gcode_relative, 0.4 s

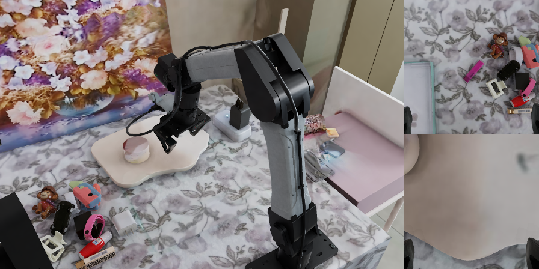R 390 -166 78, 21 5 -98, 29 -96 1, 91. L 283 272 310, 47 0 -88, -1 -100 -1, 98. Camera -283 143 706, 67 -38 -64, -49 -87 0

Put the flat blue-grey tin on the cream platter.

T1 G91 G1 X-22.2 Y-42.2 Z0.6 A0.0 B0.0 C-0.7 S84.4
